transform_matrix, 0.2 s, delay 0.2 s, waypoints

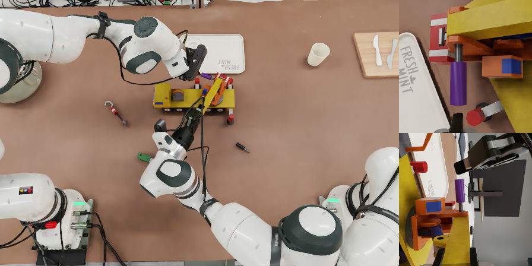R 333 12 150, 87 -48 -15, 13 -7 99, 27. L 511 27 130, 16 -39 -91, -84 42 -33, 0. Camera -86 10 1033, 35 1 -94, -1 -100 -1
right matrix: 0.483 0.130 0.866 0.333 0.876 -0.075 -0.477 0.012 0.003 0.989 -0.149 0.150; gripper: 0.027
left matrix: -0.514 -0.843 0.158 0.511 -0.816 0.425 -0.392 0.027 0.263 -0.330 -0.907 0.130; gripper: 0.000

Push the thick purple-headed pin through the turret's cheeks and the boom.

right matrix: 0.484 0.131 0.865 0.333 0.875 -0.076 -0.478 0.012 0.003 0.989 -0.151 0.149; gripper: 0.000
left matrix: -0.509 -0.847 0.155 0.503 -0.822 0.425 -0.379 0.011 0.255 -0.320 -0.912 0.130
